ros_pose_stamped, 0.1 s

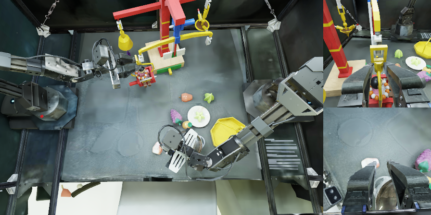R -175 -17 109, 38 60 -71, 84 -54 0, 17. L 99 75 215, 24 -96 -14, -97 -24 0, 14. Camera -257 -3 828, 29 0 -96, -2 -100 0
right_pose: {position: {x: -0.1749, y: -0.0168, z: 0.1092}, orientation: {x: -0.811, y: -0.442, z: -0.335, w: 0.185}}
right_gripper: {position: 0.0170}
left_pose: {position: {x: 0.0994, y: 0.0753, z: 0.2151}, orientation: {x: 0.593, y: -0.466, z: 0.518, w: 0.403}}
left_gripper: {position: 0.0141}

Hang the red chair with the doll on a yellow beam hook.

right_pose: {position: {x: -0.1748, y: -0.0165, z: 0.1092}, orientation: {x: -0.812, y: -0.441, z: -0.335, w: 0.185}}
right_gripper: {position: 0.0166}
left_pose: {position: {x: 0.0985, y: 0.0754, z: 0.2141}, orientation: {x: 0.593, y: -0.469, z: 0.515, w: 0.404}}
left_gripper: {position: 0.0000}
